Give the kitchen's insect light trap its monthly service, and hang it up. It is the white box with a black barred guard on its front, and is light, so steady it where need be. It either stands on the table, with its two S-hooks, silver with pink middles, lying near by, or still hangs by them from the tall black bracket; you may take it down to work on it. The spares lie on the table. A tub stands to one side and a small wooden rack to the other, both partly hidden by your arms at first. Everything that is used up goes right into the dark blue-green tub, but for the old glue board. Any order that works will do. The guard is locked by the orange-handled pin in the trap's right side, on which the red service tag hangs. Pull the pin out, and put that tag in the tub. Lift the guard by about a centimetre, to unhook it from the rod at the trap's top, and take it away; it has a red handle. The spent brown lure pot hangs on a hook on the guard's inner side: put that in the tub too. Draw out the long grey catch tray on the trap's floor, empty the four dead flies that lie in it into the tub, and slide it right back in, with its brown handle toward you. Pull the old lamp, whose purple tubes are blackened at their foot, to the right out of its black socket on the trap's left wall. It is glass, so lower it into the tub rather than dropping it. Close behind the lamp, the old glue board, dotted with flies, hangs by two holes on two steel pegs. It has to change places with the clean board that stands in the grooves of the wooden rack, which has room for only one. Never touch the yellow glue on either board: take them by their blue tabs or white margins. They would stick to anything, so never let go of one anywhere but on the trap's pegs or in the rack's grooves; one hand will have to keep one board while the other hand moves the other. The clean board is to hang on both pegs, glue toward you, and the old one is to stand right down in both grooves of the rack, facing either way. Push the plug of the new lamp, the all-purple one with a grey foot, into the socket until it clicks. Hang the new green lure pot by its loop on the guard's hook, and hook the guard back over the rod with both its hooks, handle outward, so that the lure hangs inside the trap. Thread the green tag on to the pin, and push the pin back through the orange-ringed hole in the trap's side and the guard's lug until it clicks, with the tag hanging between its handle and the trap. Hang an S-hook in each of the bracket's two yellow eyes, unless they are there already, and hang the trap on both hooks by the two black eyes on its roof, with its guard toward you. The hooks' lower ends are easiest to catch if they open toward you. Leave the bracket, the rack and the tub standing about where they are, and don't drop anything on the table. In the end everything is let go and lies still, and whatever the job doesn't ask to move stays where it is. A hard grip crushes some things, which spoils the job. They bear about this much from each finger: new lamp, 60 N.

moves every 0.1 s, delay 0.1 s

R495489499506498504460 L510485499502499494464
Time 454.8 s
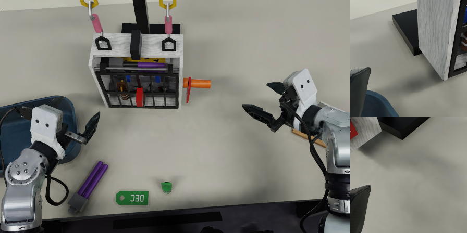C565 R543650333436544563575515565080e568633259 L450646326537528589591507460080e438644242

R490478497511496509460 L521469499505498488464
R486469496515495513475 L528456497505494486478
R485466496517494514493 L529452495504490488495
R486465496517494513500 L531456494501486493500
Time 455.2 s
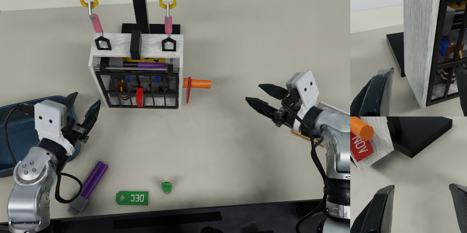C565 R540643332430530565570515569042e567635258 L457636326535518592594497465045e443646245

R486465496517494513500 L532460495499484497500
R486466495517494513500 L534469502498483502500
R486467494516494513500 L536477507497483505500
R489471495514495512500 L533489513498486508500
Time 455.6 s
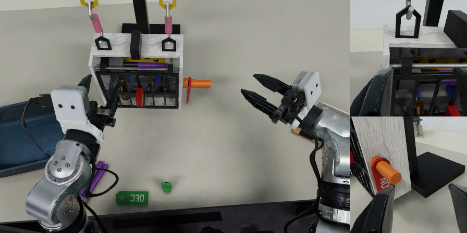C565 R535632331423505563563511576041e564638257 L469619327518513598598490484045e457646260

R491476496511496509500 L525495515500489508500
R492480497509496507500 L520499516501492506500
R493484497508497506500 L520495514502495504500
R494488498506498505500 L516495510502497503500e503494507
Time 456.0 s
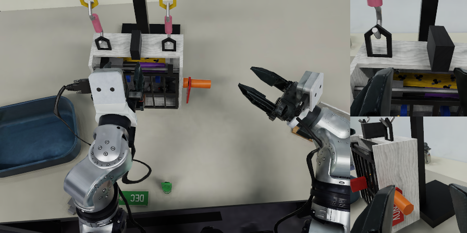C565 R532624330421489560559508580041e562639258 L477616332504514599600497497045e467643266

R494489498505498505500 L510497505e498496505
R494488498505497505500 L509499501
R494487497506497505500 L508499499
R495488498505497504500 L506499500
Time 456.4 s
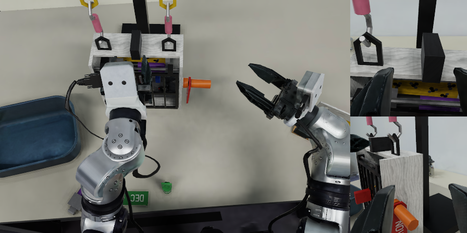C565 R530621330420482557558506582041e560640258 L479616334500513599600498500045e467642268

R495490498505498504500 L505499500
R494490498505498504500 L505499500
R494490498504497505500 L504499500
R495492498503498503500 L503499500
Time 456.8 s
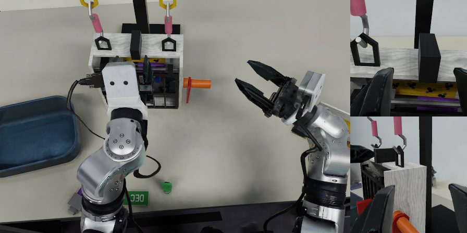C565 R529618329420475555556504583041e559641259 L480615334501513599600499499045e467642268

R497495499502498502500
R498497499
R498498499
R498498499
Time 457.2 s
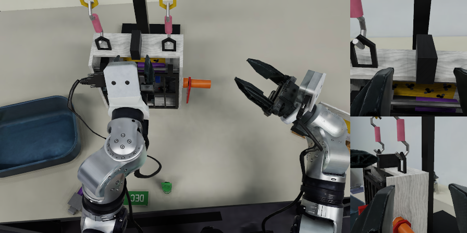C565 R529617329420473554555503583041e559641260 L480615334501512599600499499045e467641268

R497498499
R497498499
R498499499
hold
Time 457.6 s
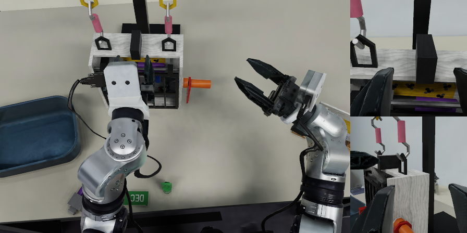C565 R529616329420472553555503584041e558641260 L480615334501513599600499499045e467641268

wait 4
L502502512500501500500
L504504524501502501500
L503503521
L500501516
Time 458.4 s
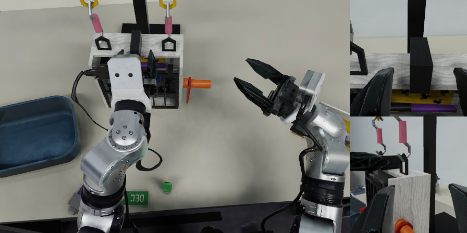C565 R528616329420472553554503584041e558641260 L482616338504513599600499496045e466640269

L499499513
L498499510
L496499505
L497498502502499500460
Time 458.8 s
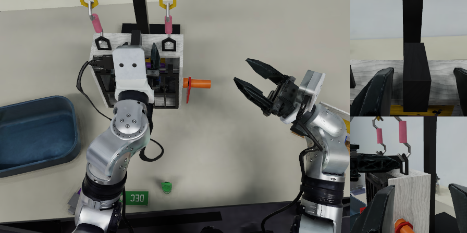C565 R528616329420472553554503584041e558641260 L483617342505513599600500495045e465639270

L497497501502499500460
L497498500501499500470
L497499500501499500485
L496499500501499500485
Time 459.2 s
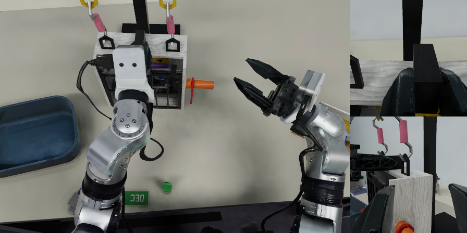C565 R528616329420472553554503584041e558641260 L483617343505512599600500495016e465639270

L497499500501499500485
L498498500
hold
L499494500
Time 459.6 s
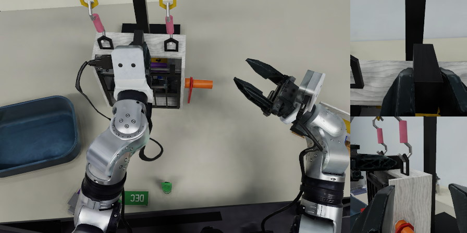C565 R528616329420472553554503584041e558641260 L482617343504512599600500496016e465639270

L500488500
L500487496
L502486491
L503486489503501498490
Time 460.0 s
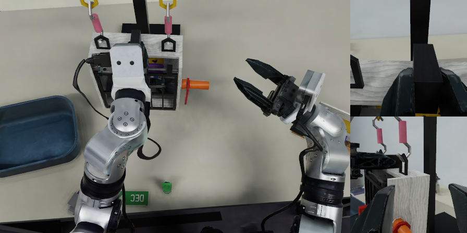C565 R528616329420472553554503584041e558641260 L481617342502515599600503497016e465638271

L503487489503501497490
L503489490503501497490
L502491491503501498490
L503491491503501498490
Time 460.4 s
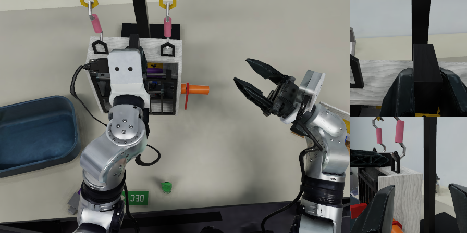C565 R528616329420472553554503584041e558641260 L481615339502515599600502498016e466639270

L504491491503501498490
L504491493503501497490
L504491496503502498490
L504491498503502498490
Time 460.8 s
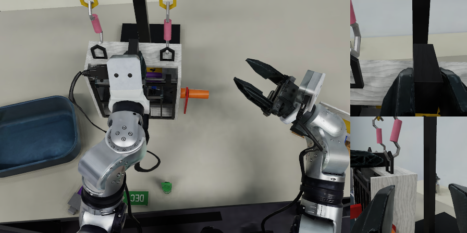C565 R528616329420472553554503584041e558641260 L480615336501515599600503498016e467640270

L504492499503502498490
L505491499503502497490
L505491499503501497490
L503492500503501498490
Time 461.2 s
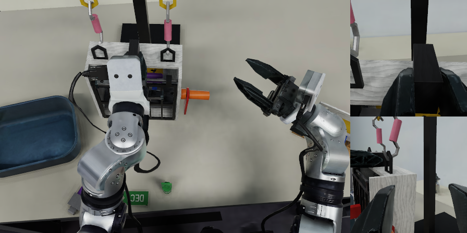C565 R528616329420472553554503584041e558641260 L481615336502514599600502497016e467640270

L502494500
L502496500
L501498500
hold
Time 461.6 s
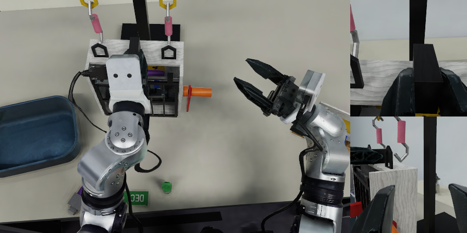C565 R528616329420472553554503584041e558641260 L481613336503512599600501497016e467640270

hold
hold
hold
hold
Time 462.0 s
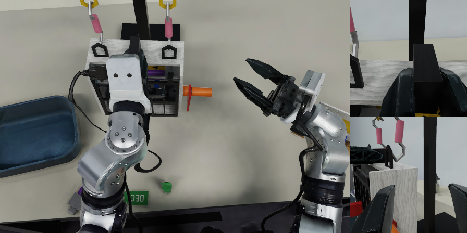C565 R528616329420472553554503584041e558641260 L481613336503512599600500497016e467639270

hold
hold
hold
hold
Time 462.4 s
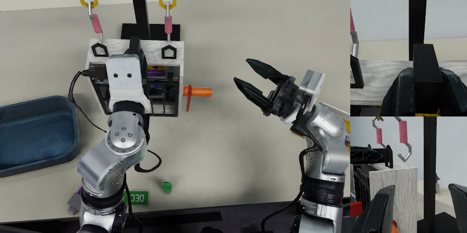C565 R528616329420472553554503584041e558641260 L481613336503512599600501497016e467639270

hold
hold
hold
hold
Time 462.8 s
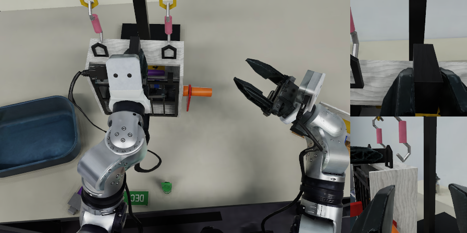C565 R528616329420472553554503584041e558641260 L481613336503512599600501497016e467640270

R499507501504503495500 L500515500
R498513501509505490500 L501530500
R499513501507504490500 L501528500
R500516501508505488500 L506524506501496499490
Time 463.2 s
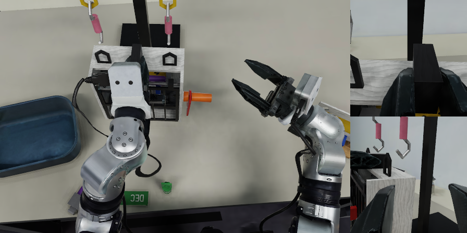C565 R528618329420473553557494582041e558641259 L482620336504514599600500495016e465643266

R499519501510506486500 L510521511503492498490
R499522501512507484500 L510527513501491499490
R498523501513507483500 L509526511500492500490
R499523500513507483500 L503518506501494500490
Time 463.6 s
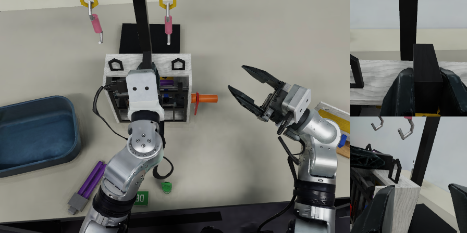C565 R527623329419479555559474577041e557643258 L486629339499513599600499501016e466645263

R499523500513507483500 L500514502501497500490
R499523501513507483500 L498508500
R498523501513507483500 L498507500
R498523500512506483500 L498507499
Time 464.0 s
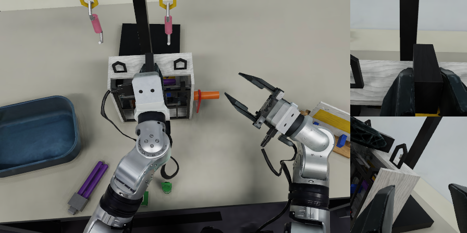C565 R527629329420484558557451565041e555644257 L486631340495510599600498505016e468646262

R498523500512506484500 L498507499
R498523500513506484500 L498507499
R498524500513507484500 L498507499
R498523499513507483500 L498507499
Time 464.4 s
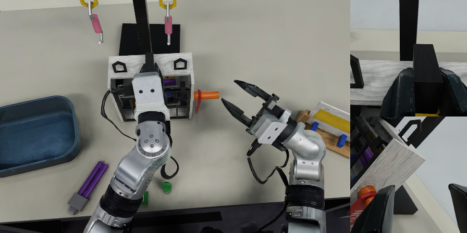C565 R526636329422490562551431551041e554644257 L486631340495510599600498505016e468646262

R498522499513507483500 L498506499
R499523499512506483500 L498506499
R499523499512506484500 L499505500
R499524499512506484500 L499505500
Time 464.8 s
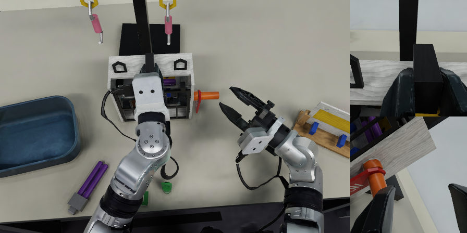C565 R525642329426493567539414534041e553645257 L487631340496509599600498504016e468646261

R498523499512506484500 L499505500
R499523499511506484500 L499504500
R499520499510505486500 L499504500
R499516499508504489500 L499504500
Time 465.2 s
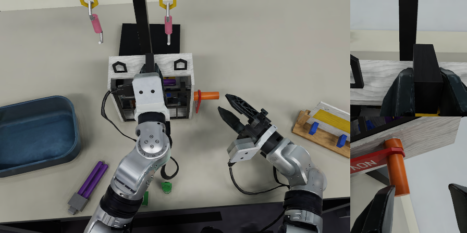C565 R525649329430495572524404517041e553646256 L487631340496509599600498504016e468646261

R500511499504503493500 L499504500
R499510499504502494500 L499503500
R499510500504503494500 L499503500
R499512499505503493500 L499503500
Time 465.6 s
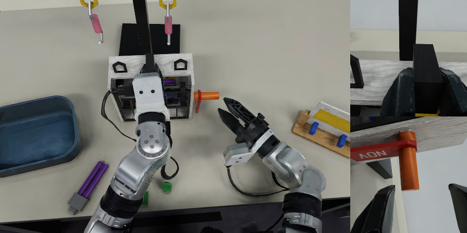C565 R524652329432496574516402508041e552646255 L487631340496509599600498504016e468646261

R500511499505503493500 L499503500
R499510499504502494500 L499503500
R499507499502501496500 L499503500
R500505499 L499503500
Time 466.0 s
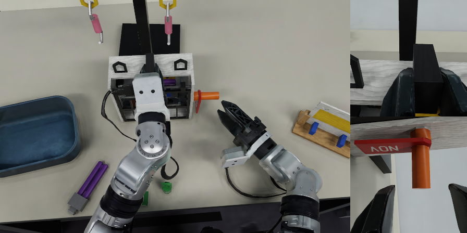C565 R524655329434496575508400502041e552647254 L487631340496510599600498504016e468646261

R500503498 L499503500
R500503499 L499503500
R500503499 L499503500
R501503499 L499503500
R501503499 L499503500
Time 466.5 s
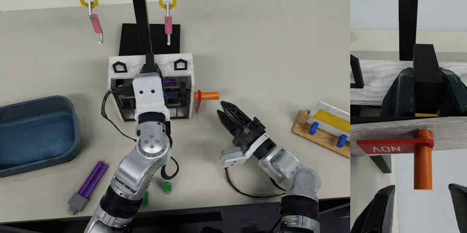C565 R524655329434496575507400501041e552647254 L487631340496510599600498504016e468646261

L499503500
L499503500
L499503500
L499503500
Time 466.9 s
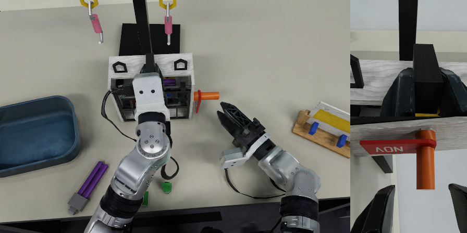C565 R524655329434496575508400502041e552647254 L487631340496510599600498504016e468646261

L499503500
R494495510501501496500 L499503500
R487491521501501493500 L499503500
R484490523502501494500 L499503500
R485495518 L499503500
R491501509 L499503500
